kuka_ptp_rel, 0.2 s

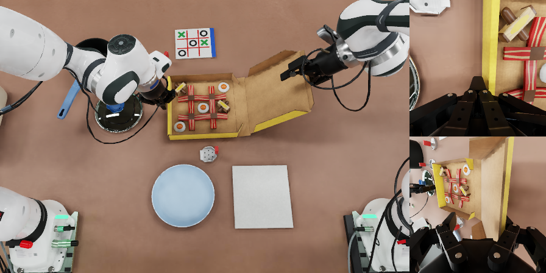R joints -27 -3 50 -145 68 137 -34, 408 -238 170, -2 64 -76, 2 -76 -65, 75. L joints -15 22 -25 -137 6 164 -45, 394 171 41, 1 -17 -99, 4 -98 17, 0. Camera -108 16 1032, 36 1 -93, 0 -100 -1

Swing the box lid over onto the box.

R: PTP_REL {A1 1.81, A2 -1.81, A3 2.03, A4 2.83, A5 -3.23, A6 -0.10, A7 7.76}
R: GRIP(75.7)
L: GRIP(0.0)
